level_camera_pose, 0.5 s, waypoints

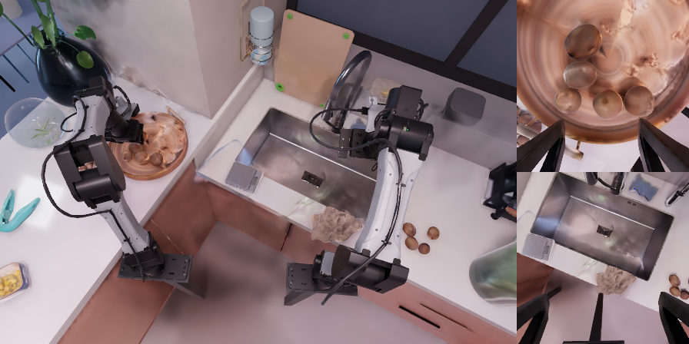R 274 637 400, 2 89 45, 100 2 -8, 98. L -400 835 544, 3 99 15, 100 -2 -7, 65. Camera 1094, 2 89 46, 100 -2 0
R569659350502589545600502492098 L400709386503599515600498493065

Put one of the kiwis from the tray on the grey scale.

L395718392501599510600500493062
